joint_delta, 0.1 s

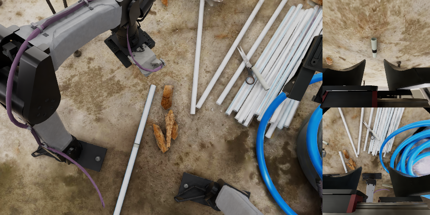R joints -12 84 110 -88 -5 -10, 265 -279 309, 46 -2 -89, -3 -100 0, 87. L joints -16 111 84 -64 0 107, 362 161 67, -1 1 -100, -84 54 1, 58. Camera 91 -37 696, 17 5 -98, 28 -96 0

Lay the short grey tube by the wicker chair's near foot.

L500499495504503502501
